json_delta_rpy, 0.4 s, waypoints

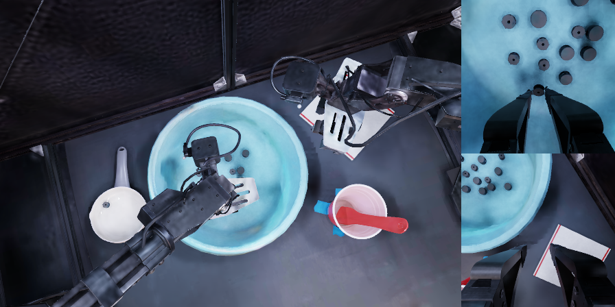R 260 -114 146, 14 19 -97, 81 -59 0, 29. L 176 109 34, 1 -1 -100, -7 -100 1, 14. Camera 132 98 751, 19 -6 -98, -31 -95 0

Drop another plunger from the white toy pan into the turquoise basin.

{"right": {"position": {"x": -0.1, "y": -0.1, "z": -0.3}, "rotation": {"roll": -0.1, "pitch": 0.0, "yaw": -0.1}, "grip": 0.49}, "left": {"position": {"x": -2.0, "y": 4.1, "z": -1.7}, "rotation": {"roll": 0.5, "pitch": 0.0, "yaw": -0.1}, "grip": 0.36}}
